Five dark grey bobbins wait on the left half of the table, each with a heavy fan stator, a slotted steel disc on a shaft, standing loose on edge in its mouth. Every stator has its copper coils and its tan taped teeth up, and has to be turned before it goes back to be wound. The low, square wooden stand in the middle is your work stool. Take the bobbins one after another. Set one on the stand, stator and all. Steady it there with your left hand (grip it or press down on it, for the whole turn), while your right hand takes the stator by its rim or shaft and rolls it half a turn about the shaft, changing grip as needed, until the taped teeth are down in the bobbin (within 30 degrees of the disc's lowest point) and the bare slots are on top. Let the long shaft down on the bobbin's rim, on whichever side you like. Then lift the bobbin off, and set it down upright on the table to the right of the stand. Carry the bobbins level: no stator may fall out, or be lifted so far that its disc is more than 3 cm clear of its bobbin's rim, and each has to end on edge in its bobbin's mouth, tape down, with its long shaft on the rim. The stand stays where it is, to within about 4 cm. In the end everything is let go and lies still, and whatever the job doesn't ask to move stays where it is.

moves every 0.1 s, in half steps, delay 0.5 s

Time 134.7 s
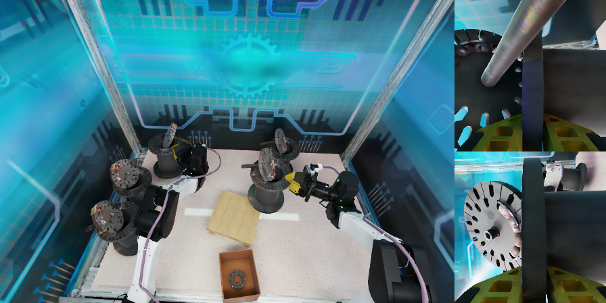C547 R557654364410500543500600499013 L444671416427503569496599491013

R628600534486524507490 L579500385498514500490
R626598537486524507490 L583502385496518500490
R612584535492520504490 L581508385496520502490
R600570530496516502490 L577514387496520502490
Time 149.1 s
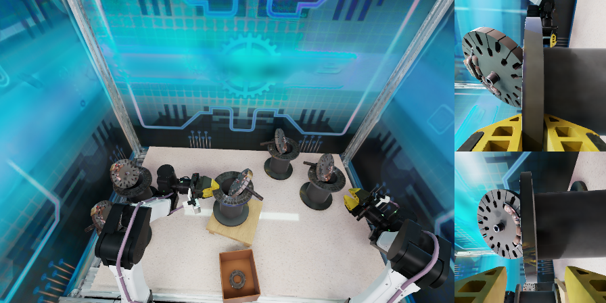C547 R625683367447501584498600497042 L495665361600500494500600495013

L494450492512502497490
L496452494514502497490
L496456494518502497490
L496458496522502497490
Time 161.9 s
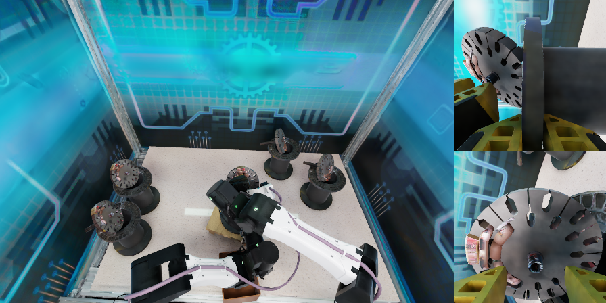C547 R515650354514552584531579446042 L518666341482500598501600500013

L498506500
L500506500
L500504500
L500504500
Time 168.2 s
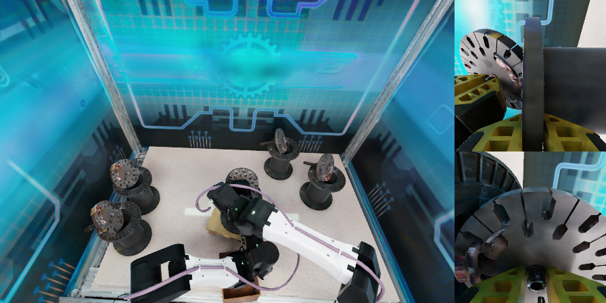C547 R516654357514546588493412547014 L517666340482500598501600500013

R504498494 L500492500
R502498494 L500492500
R502498494 L500492500
R502498494 L502492500
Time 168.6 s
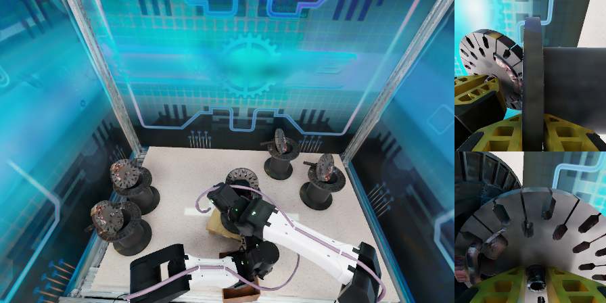C547 R516654357514546588492412547014 L517666340482500598501600500013

R502498494 L500492500
R502498496 L502494500
R502498496 L500494500
R502498498 L500494500
L502494500
L502494500
L500494500
L500494500
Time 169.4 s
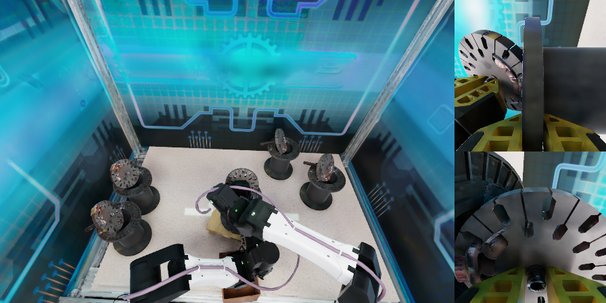C547 R516654356515546588490412547014 L518666341482500598501600500013

L500494500
L500494500
L500496500
L500496500
R500500500500500502514 L500496500
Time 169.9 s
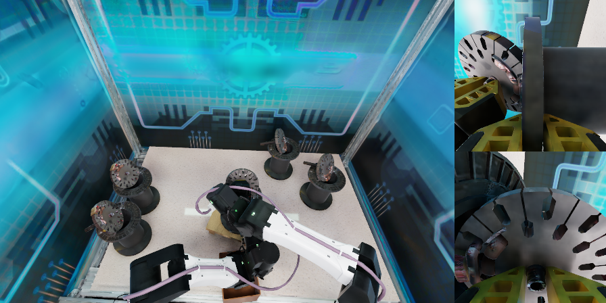C547 R516654356515546588490413548014 L518666341482500598500600500013

R500500500500500502513 L500496500
R500500500500500502511 L500496500
R494492506504500508500
R494492506504500508500
R494492506504500508500
R493482488504500506500
R490472469504500506500
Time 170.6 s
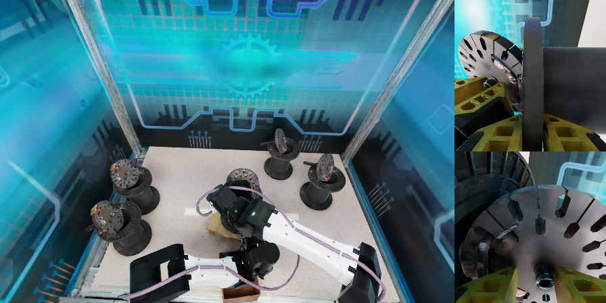C547 R517655355516548587487414550025 L518666341483500599499600500013

R487458449506500506500 L498498500502498498521
R484446435508500506500 L498498500502500498521
R491446446510504505500 L498498500502498496517
R500456462510506503500 L498500502503498486500
R511468485510510501500 L498500502503500482500
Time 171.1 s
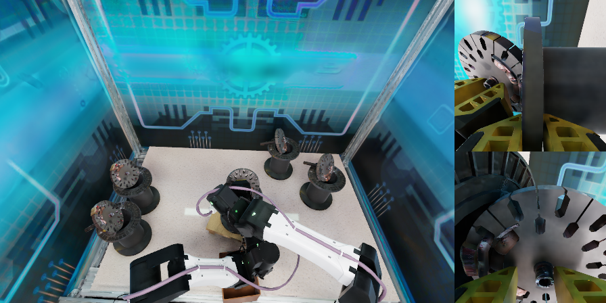C547 R516654354515548587487414550026 L518666341483500599499600500013

R514472501510510503500 L498500502503498484500
R514472507510510503500 L503500482503504486511
R511472509510510503500 L506500464501510490511
R509478510510508503500 L494502440502514492507
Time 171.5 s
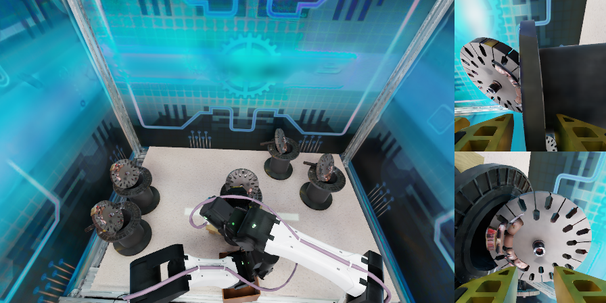C547 R512649344510548587486414549025 L518665340483500599491600498032

R507484510508508502500 L483504421502516494500
R505486512508508504500 L434514432502508496500
R503488510506506504500 L393524454502500500500
R501492510506504502500 L355534489502490504500
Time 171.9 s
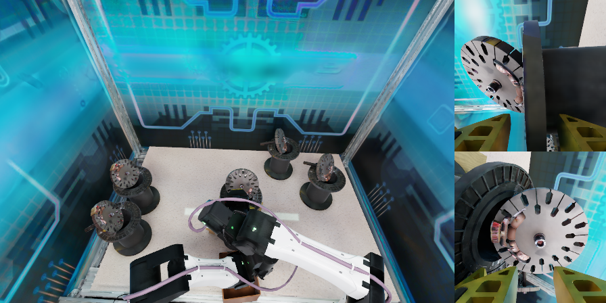C547 R512648342511548587486414549025 L518665340483500599496600499040

R498496506 L344532511502484506500
R496500504 L344534537502476506500
R494502504 L347532551500472506500
R494502504 L358532565500470506506
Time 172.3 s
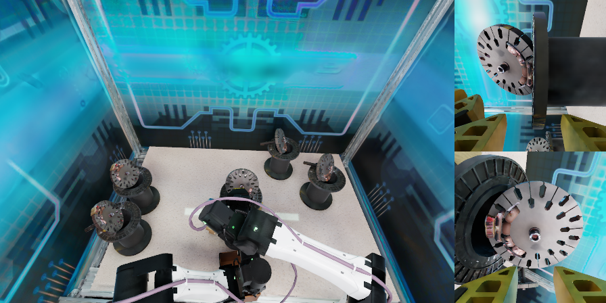C547 R513646342512546588488413547025 L513665330491500600501600501043

R492502502 L368534572498470506506
R488506497504498504500 L381542581496470508500
R485510489508496504500 L387546589494470508500
R478520473516492505508 L394550596494468506500
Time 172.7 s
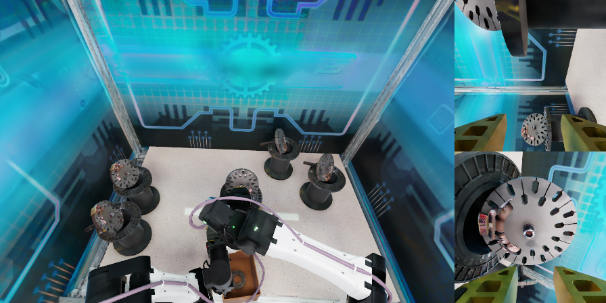C547 R514645342513544589488412546025 L487670332479499598500600501043

R475528455522488503508 L400554604492466504500
R472522440531484510511 L414542607496466500500
R472508438537486518507 L422534605500468496500
R479504445539490524508 L435536588498472498500
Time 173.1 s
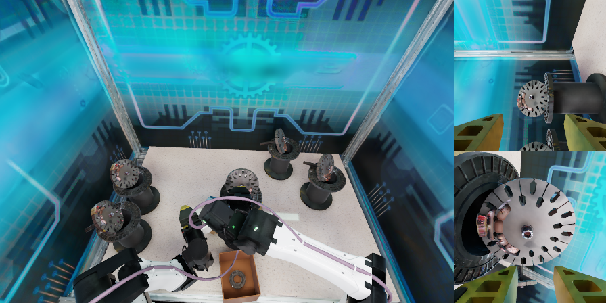C547 R514645343513543589490411545025 L461672345454498589499600502049

R479504455537492524505 L442538574496474498500
R486508467533494522507 L459538553492482500505
R490506475531496522505 L468538538490486503505
R495502480527496520505 L483540521486492503500
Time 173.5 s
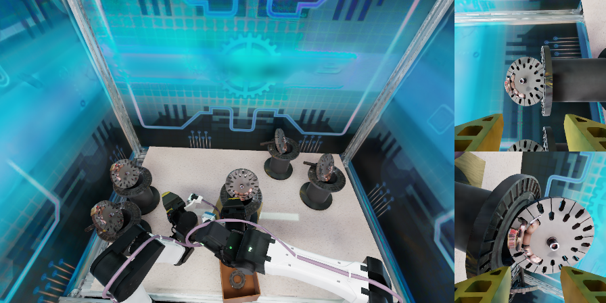C547 R510654336508536593485408536037 L441677360432498573498600501049

R495500484525496521500 L495542512484496505500
R495500490521494519500 L502540508484500505500
R496508494519494515500 L504538506486500505500
R494516498517494509505 L504538506486500505500
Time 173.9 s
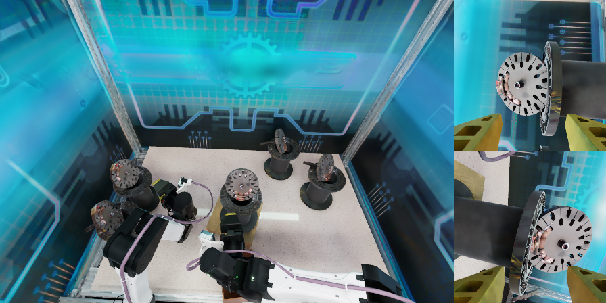C547 R507662329501521598487403521046 L431677371421497561501600506052

R494522500512492505505 L504538506486500505500
R496514502510492503500 L502532504488500503500
R500506506508492504500 L502518502492500502500
R498504504506492502500 L502508500
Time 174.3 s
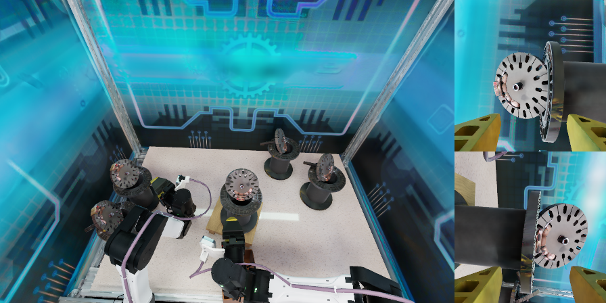C547 R507663328500509600494401509049 L429677373419498559501600506053

R496510502504492498500
R496514502502492496500
R496518502500492494500
R496520502500492492500
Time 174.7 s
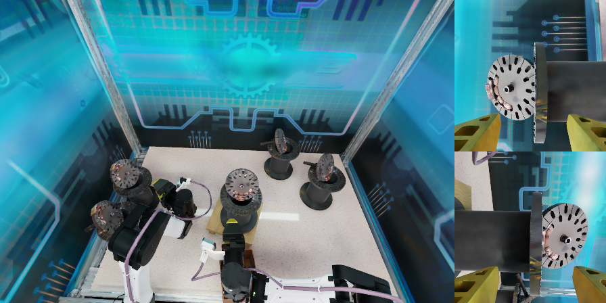C547 R507666328499503600498400503053 L429681374419500559499600500053

R496520502500492492500
R496516502500492494500
R494510502500494496500
R492502500
